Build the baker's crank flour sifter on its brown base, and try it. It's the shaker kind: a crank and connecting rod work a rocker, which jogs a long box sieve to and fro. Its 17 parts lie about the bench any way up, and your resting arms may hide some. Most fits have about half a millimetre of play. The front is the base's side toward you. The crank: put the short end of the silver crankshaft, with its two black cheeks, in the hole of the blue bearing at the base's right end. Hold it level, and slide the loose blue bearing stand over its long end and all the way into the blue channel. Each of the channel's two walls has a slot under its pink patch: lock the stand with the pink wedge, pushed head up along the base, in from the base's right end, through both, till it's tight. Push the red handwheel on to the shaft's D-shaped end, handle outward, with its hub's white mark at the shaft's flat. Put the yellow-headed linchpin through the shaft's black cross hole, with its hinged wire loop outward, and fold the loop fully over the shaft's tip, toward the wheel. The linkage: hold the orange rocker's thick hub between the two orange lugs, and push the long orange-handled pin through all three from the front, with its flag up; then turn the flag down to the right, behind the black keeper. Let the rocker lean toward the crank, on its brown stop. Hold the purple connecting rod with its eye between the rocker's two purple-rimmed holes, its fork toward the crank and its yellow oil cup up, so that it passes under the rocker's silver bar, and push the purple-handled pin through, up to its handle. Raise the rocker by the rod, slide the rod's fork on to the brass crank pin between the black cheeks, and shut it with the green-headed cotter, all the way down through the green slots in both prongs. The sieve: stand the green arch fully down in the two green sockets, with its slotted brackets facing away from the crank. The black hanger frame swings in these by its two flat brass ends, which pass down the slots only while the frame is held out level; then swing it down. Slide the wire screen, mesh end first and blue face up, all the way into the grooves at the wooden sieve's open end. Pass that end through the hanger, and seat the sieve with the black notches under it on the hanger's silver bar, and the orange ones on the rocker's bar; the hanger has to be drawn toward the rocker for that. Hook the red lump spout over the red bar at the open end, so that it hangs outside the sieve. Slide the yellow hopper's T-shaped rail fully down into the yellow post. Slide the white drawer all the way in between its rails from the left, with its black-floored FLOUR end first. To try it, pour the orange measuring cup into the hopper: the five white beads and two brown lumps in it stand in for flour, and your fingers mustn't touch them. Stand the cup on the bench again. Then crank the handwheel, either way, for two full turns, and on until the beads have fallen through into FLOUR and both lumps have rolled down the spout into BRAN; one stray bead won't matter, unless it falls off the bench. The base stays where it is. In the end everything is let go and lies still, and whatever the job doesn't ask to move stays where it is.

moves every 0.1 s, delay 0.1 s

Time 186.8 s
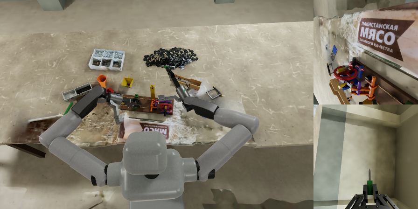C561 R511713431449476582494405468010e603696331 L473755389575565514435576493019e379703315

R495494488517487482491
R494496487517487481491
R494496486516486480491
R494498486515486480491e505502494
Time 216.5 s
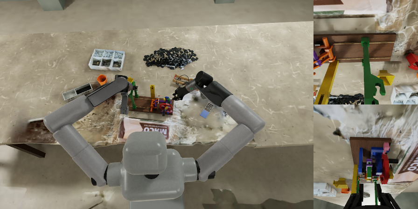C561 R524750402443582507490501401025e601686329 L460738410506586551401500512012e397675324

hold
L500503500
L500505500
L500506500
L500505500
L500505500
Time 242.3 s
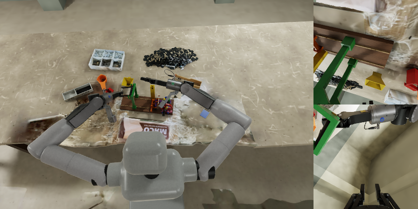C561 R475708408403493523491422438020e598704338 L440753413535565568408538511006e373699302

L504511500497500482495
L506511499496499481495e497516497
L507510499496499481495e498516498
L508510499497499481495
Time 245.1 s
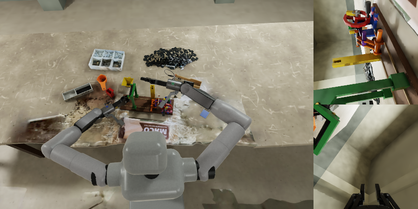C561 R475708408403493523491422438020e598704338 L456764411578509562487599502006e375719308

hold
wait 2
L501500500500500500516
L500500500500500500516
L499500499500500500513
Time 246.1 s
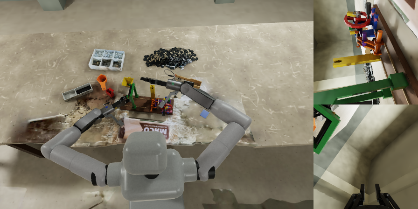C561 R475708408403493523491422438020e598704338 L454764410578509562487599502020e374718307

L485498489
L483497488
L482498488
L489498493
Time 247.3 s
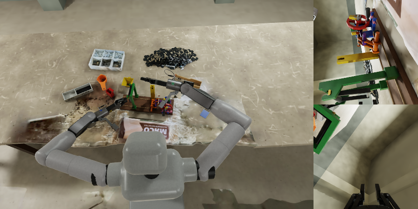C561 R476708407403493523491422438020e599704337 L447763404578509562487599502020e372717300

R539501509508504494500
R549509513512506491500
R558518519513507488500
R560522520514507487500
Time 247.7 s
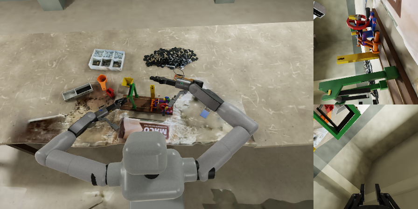C561 R491711411404500527480432429020e604703331 L447763404578509562487599502020e372717300

R560526521513506485500e513509482
R559528520513505484500e510509486
R558529520512504484500
R557532519510503482500
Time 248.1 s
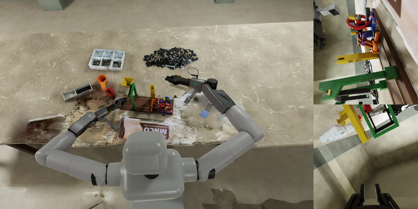C561 R514723419407515535462455419020e609705324 L447763404578509562487599502020e372717300

R556532518509501481500
R556531517509501481500
R555534517508501480500
R554535516506500479500
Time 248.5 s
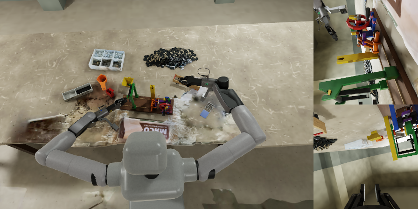C561 R537737426415535539453479414020e610705323 L447763404578509562487599502020e372717300

R553535516504499478500
R552535515503498478500e492502513
R546536515501498479500e490504516
R541538515500499481500
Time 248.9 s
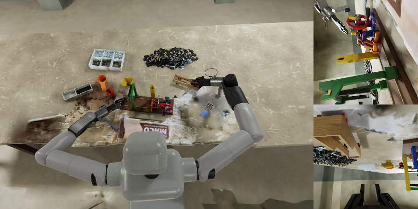C561 R559753433429558540452501412020e608704327 L447763404578509562487599502020e372717300

R523533513499499486500
R510528512499500491500
R501516507499499495500
R500506502
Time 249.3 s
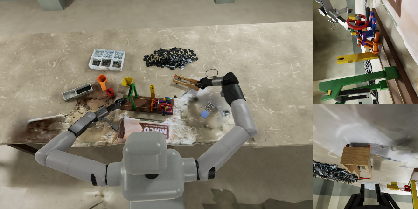C561 R567764438440569539453510412020e603706333 L447763404578509562487599502020e372717300

hold
hold
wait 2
R492506505
R484512510
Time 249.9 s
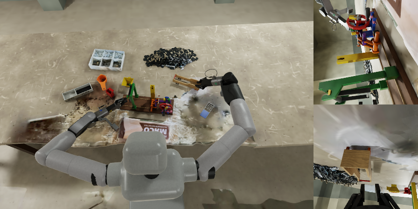C561 R567765439441570539454510412020e602706334 L447763404578509562487599502020e372717300

R481517510
R483517510
R488516508500500501494
R491514505500500501494
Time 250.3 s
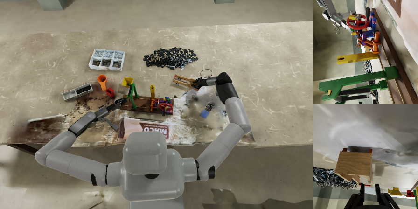C561 R561770442441570539454510412020e598708338 L447763404578509562487599502020e372717300

R495512503
R495510503
R496505502
R498502501
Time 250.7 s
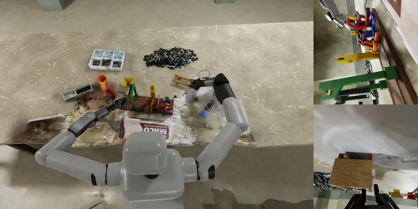C561 R558775444440570539454510412015e596710340 L447763404578509562487599502020e372717300

R499501501500500500492
R498501501500500500492
R498501501500500500489
R499501500500500500494
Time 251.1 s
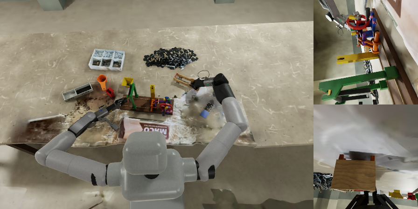C561 R558775444440570539454510412006e596710340 L447763404578509562487599502020e372717300

R500501500500500500495
R500501500500500500495
R500501500500500500495
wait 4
R500494500
R500486500
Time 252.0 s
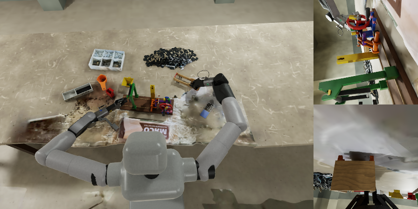C561 R558775444440570539454510412006e596710340 L447763404578509562487599502020e372717300

R500479500
R500476501
R500479501
R500481501
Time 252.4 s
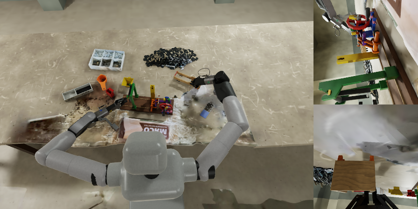C561 R558769444440570539454509412006e596708340 L447763404578509562487599502020e372717300

R500488501
R500493501
R500497500
R500497500
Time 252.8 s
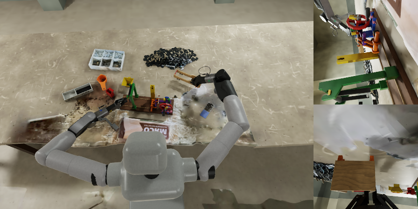C561 R558766444440570539454510412006e596706339 L447763404578509562487599502020e372717300

R500497500
R500497500
R500497500
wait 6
R498490495 L495494504501501500500
R497481489500499500495 L490488509503502501500
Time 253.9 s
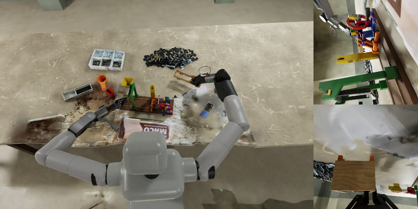C561 R558765444440570539454509412006e597706338 L447762404578509562487599502020e372717300

R493470477500498499495 L483481520506502502500
R489465467499498498495 L480478528507503502500
R483460459499496498495 L478475532507503502500
R481460455500495498495 L479474532506503503500
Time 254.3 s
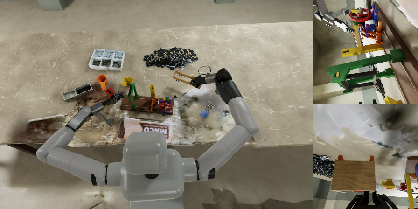C561 R554754433441572536456508411006e604701330 L440756412581507559485598510020e373716304

R477462453499495498495 L483478525505502503500
R475464452499495498495 L488482519504501502500
R471466454499494498495 L494491510
R470469455499494497495 L498495504e501504501
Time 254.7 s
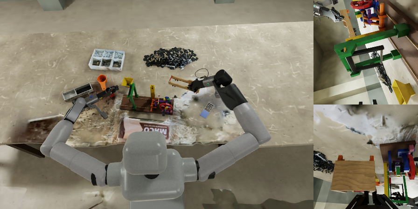C561 R546741413442576530462507408006e611696320 L433748420582506557482597516020e376715310

R466474459499493497495 Le500505499
R463478462498493497495
R459486468497492496495
R455491473498491495495
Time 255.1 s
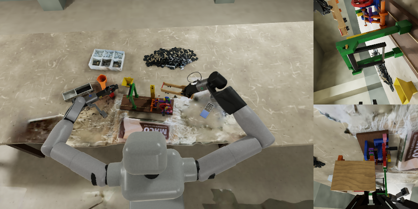C561 R533732397443579522470505405006e611693317 L433747421582506557482597516020e376716310

R452502484497492495495
R450509493497492495495
R451519503497492495495
R453523511497493496495
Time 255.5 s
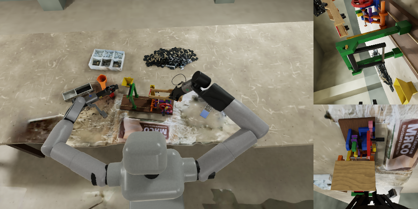C561 R514733391446583513481503402006e604688326 L433747421582506557482597516020e376716310

R457526516497495497495
R460526519497495497495
R467521515498497498495
R473516512498498499495
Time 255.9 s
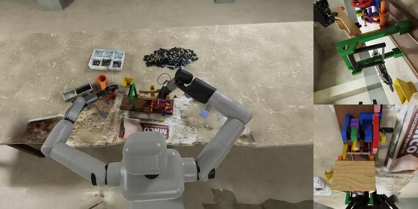C561 R498742397449586507488501401006e590686339 L433747421582506557482597516020e376716310

R485508506
R494503502
hold
hold
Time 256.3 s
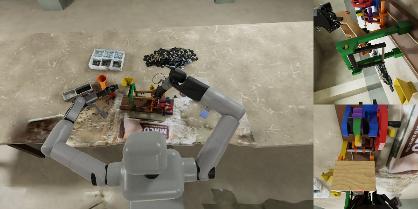C561 R493744399450586505489500401006e584687343 L433747421582506557482597516020e376716310

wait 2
R495501500
R491502501
R490503501
R490503501
R490502501
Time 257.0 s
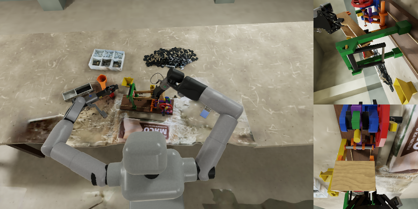C561 R489745399450586505489500401006e582687345 L433747421582506557482597516020e376716310

R489502501
R494501501
R498501501
hold
